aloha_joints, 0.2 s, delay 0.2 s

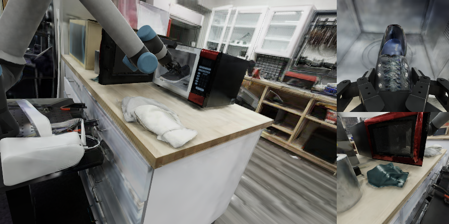R joints -192 -64 106 -187 -73 -12, 756 54 147, 84 13 -53, 16 -99 1, 63. Camera 130 -659 267, 62 69 -37, 78 -60 19
[-3.348, -1.123, 1.845, -3.272, -1.267, -0.206, 0.75]

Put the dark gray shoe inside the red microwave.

[-3.255, -0.865, 1.471, -3.172, -1.344, -0.152, 0.28]
